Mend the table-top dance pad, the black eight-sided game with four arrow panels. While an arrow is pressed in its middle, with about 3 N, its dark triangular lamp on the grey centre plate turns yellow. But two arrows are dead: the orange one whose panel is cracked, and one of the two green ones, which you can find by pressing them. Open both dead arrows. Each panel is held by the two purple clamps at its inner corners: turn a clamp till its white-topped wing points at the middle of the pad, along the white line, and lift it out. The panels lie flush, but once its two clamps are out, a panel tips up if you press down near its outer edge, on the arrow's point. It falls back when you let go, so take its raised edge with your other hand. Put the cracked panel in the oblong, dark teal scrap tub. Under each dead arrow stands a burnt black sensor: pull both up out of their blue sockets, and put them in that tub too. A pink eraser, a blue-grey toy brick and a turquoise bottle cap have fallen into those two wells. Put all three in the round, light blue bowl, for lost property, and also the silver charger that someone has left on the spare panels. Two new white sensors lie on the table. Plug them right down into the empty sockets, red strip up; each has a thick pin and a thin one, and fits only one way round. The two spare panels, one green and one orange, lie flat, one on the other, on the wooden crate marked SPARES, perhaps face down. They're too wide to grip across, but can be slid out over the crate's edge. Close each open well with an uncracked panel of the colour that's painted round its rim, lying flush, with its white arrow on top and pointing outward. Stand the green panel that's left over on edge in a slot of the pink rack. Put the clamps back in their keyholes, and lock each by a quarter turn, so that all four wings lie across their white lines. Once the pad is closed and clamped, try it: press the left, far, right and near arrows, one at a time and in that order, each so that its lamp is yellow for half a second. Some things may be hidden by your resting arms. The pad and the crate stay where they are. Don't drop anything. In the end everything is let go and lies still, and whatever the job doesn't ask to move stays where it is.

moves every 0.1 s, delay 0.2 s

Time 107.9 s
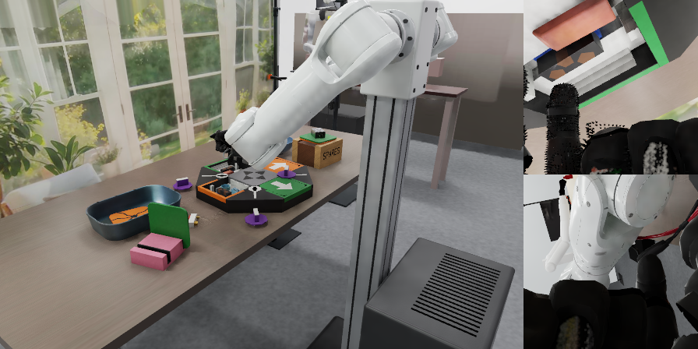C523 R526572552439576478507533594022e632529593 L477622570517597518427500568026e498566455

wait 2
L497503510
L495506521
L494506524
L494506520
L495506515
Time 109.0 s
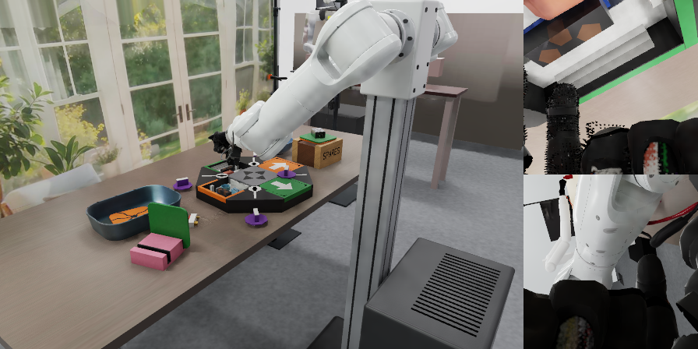C523 R526572552439576478507533594022e632529593 L474627580516597518427499568026e502565466

L501507500
L501507500
L502508501
L502508501
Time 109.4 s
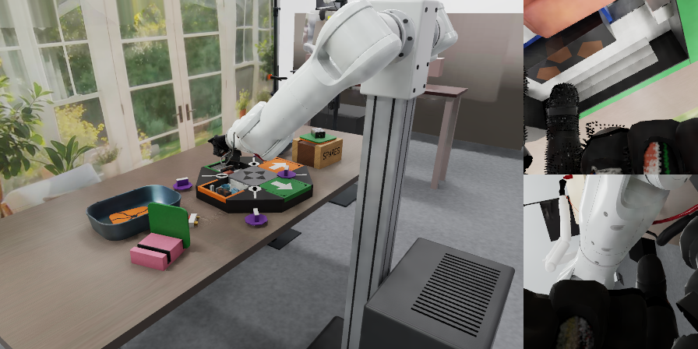C523 R526572552439576478507533594022e632529593 L473630580516597518427499568026e503566467

L502505500
L501502500
hold
hold
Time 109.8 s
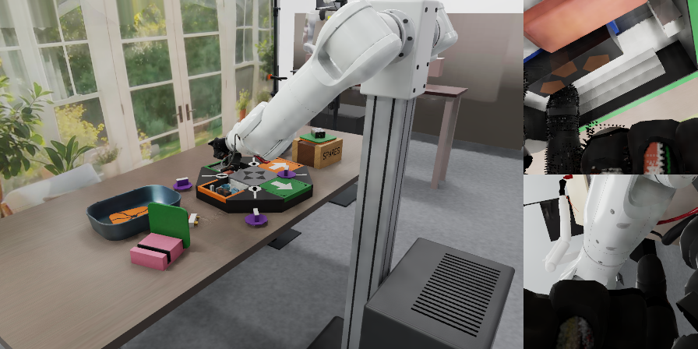C523 R526572552439576478507533594022e632529593 L473632580516597518427500568026e504566468

L501501500500500500475
L501501500500500500475
L501501500499500500489
L501501500499500500489
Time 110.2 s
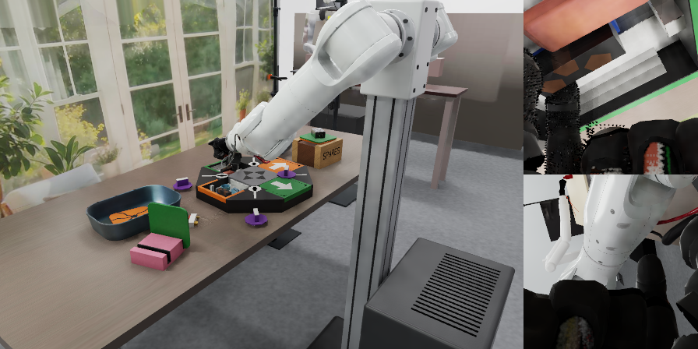C523 R526572552439576478507533594022e632529593 L473632580516597518427500568014e504566468

L501500500500500500489
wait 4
R494506502496506497509 L500494500
R487512504492513494509 L500487500
R486518503490515493500 L500475499
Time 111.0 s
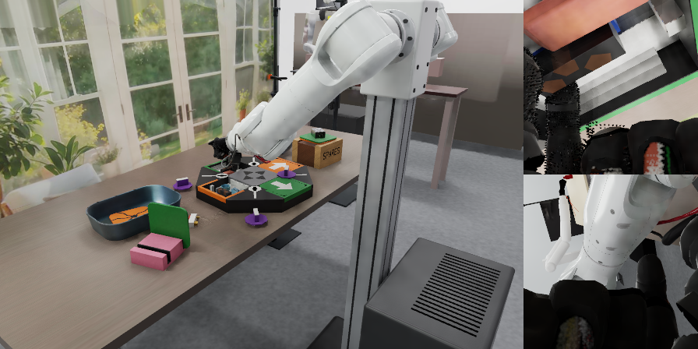C523 R526572552439576478509534594024e632529593 L473632580516597518427500568014e503566468

R487519502490514493500 L498466498
R489517502492513494500 L488470489
R490514501493511494500 L481478480502499500490
R491512500493509495500 L478485475
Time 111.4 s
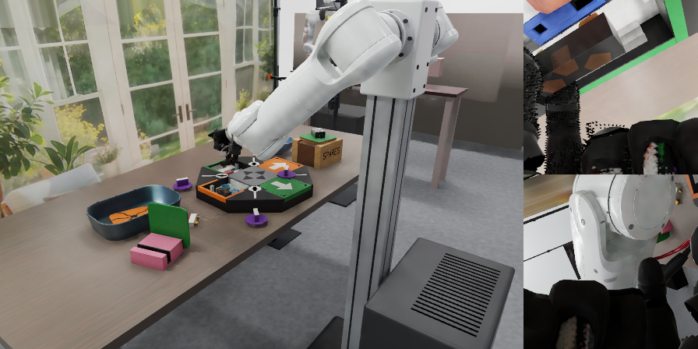C523 R520577554441578481529543585030e631531593 L474624579517597517427501568014e500565465

R491512499494509496500 L480488475501499499490
R491512501494510496500 L479489474
R491511500493509496500 L476490471501499499490
R495507498496505497500 L485494483
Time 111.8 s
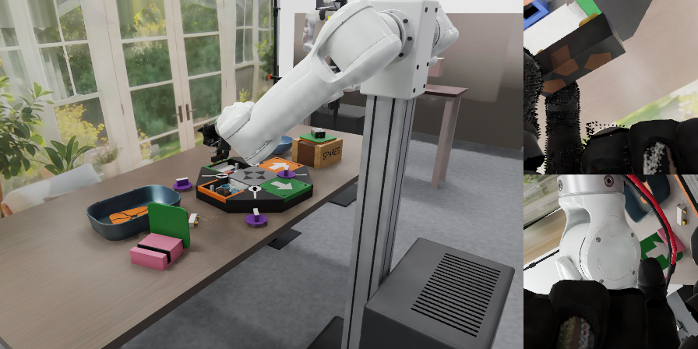C523 R515582556444581483547548574030e631534592 L466616569517596520426500568014e494563453

R495508499496505497500 L485494483501499499490
R492510500494508496500 L483492478
R490512500494510496500 L474491471501498500490
R494508499496506497500 L485494482
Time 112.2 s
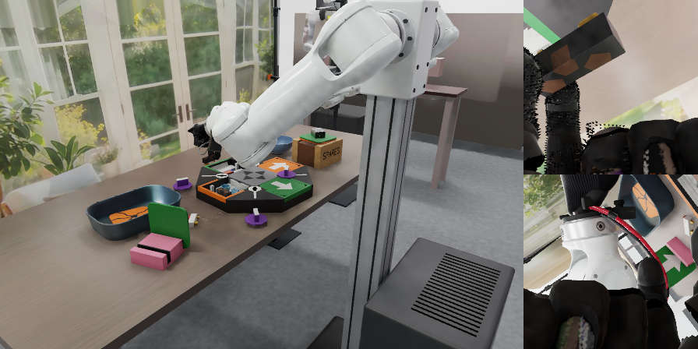C523 R512585556446582483557551564030e630535592 L459614560519596521426500567014e492561445

R495507498496505497500 L486496482501499499490
R492509500494508496500 L482496477502499499490
R490510499493509496500 L473495470
R494507498496505498500 L485497482
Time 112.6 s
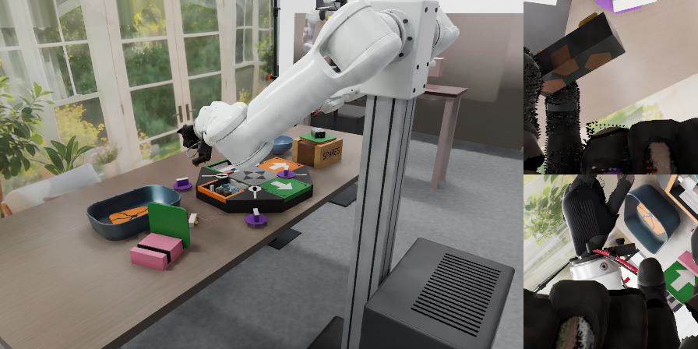C523 R509589557448584484567552553030e629538591 L452612551520595522425500566014e490560437

R494507500496505498500 L485498483501499499490
R491509502495509496500 L482499477
R490511501494510496500 L473499469501498499490
R494506498496505498500 L483499481
